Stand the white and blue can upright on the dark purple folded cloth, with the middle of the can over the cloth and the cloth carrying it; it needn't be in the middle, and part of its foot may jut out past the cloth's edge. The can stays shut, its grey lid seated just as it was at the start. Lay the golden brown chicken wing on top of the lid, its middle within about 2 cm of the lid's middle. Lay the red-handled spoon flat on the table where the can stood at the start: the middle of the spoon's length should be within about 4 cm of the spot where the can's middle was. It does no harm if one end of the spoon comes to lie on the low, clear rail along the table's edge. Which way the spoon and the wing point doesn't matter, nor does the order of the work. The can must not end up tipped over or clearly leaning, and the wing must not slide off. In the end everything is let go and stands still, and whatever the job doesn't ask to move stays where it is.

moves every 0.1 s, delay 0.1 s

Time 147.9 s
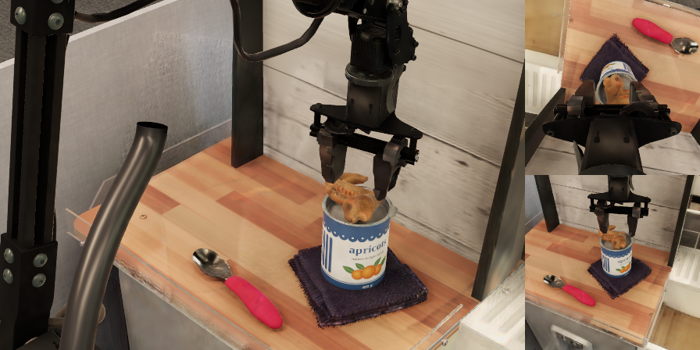C534 R519607401499600498413500550038

R500497501
R500496501
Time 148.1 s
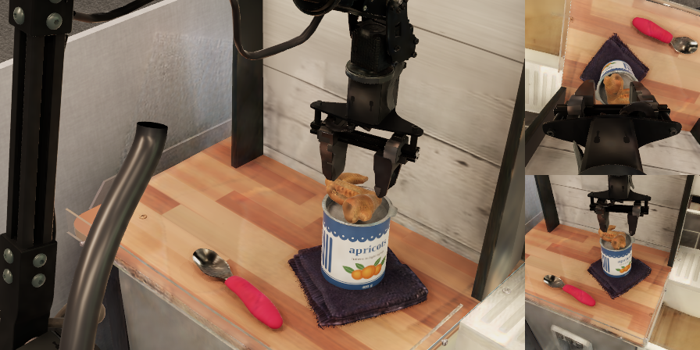C534 R519607401499600498413500550038

R500497501
R500497500
R500497501
hold
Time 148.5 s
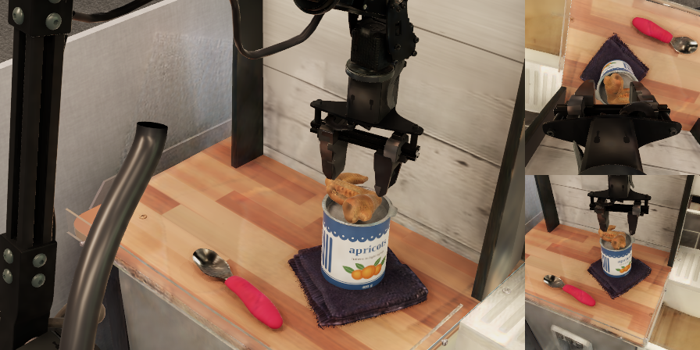C534 R519607401499600498413500550038

hold
hold
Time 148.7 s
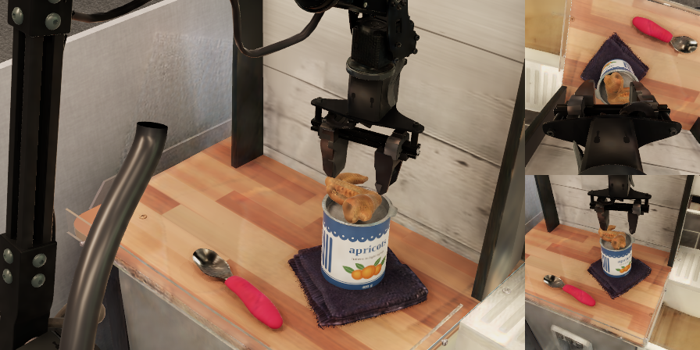C534 R519606401499600498413500550038

hold
hold
